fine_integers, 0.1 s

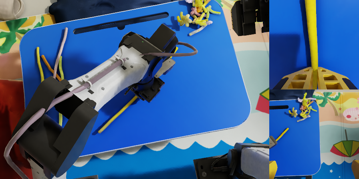R 269 -271 303, 47 -1 -89, 0 -100 1, 94. L 241 -25 17, -1 1 -100, -77 -64 0, 4. Camera 5 2 847, 28 -1 -96, -15 -99 -4
26920,-27147,30305,30431,106,7513,9400,24084,-2470,1677,-28397,13381,251,375

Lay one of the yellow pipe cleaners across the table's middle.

26929,-27146,30315,30430,104,7522,9400,24042,-2403,1600,-28335,13342,243,212
